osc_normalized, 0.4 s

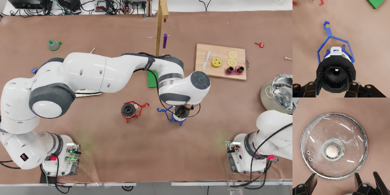R 93 -990 153, 3 1 -100, -55 83 -1, 70. L 165 -158 176, 0 0 -100, 75 -66 0, 45. Camera -92 24 1045, 36 1 -93, 0 -100 -1

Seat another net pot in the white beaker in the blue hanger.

[-0.046, -0.085, -0.074, -0.020, 0.018, -0.031, -0.66, 0.000, 0.000, 0.000, 0.000, 0.000, -0.006, 0.89]
